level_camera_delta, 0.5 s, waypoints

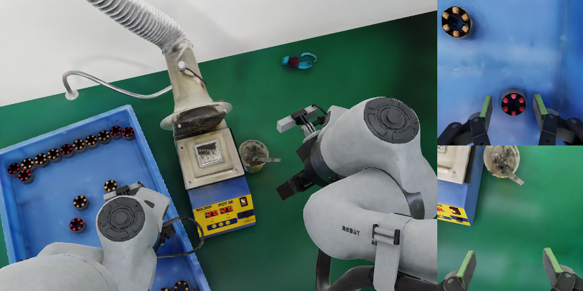R 177 720 337, -11 97 20, 86 -1 51, 90. L -164 868 245, -7 99 16, 91 -1 42, 60. Camera 893, 0 86 51, 100 0 0

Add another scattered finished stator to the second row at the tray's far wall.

R500500500500500500501 L499500501500500500446
